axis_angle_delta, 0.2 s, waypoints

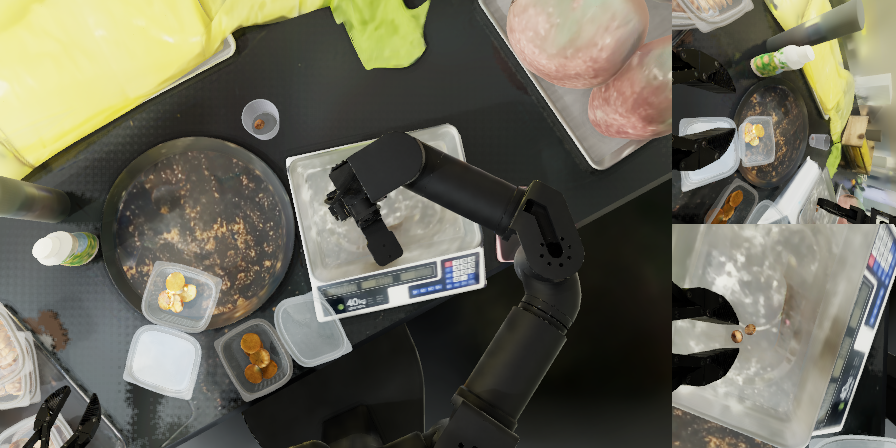R 398 -256 120, -2 0 -100, -9 100 0, 29. L 285 331 217, 62 -53 -57, -65 -76 0, 43. Camera 319 -188 1396, 5 -2 -100, -42 -91 0

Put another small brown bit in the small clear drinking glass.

right position: -0.1 0.0 -0.7; rotation: -0.16 0.69 -0.70 0.3; gripper: 2.8
left position: 0.0 0.0 0.0; rotation: -0.77 -0.64 0.03 0.1; gripper: 4.4
